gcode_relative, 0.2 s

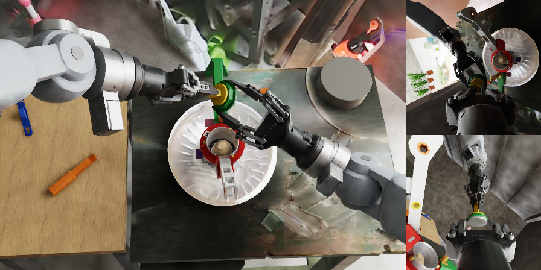R 538 57 196, 38 87 30, 53 -47 71, 58. L 530 81 218, 30 -69 -66, 3 70 -71, 14. Camera 92 60 959, 43 4 -90, 8 -100 0

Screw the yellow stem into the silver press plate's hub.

T1 G91 G1 X0.5 Y-0.6 Z0.5 A-0.8 B2.8 C2.8 S16.8
T2 G91 G1 X0.7 Y-0.4 Z0.5 A2.2 B-5.0 C-5.4 S0.0
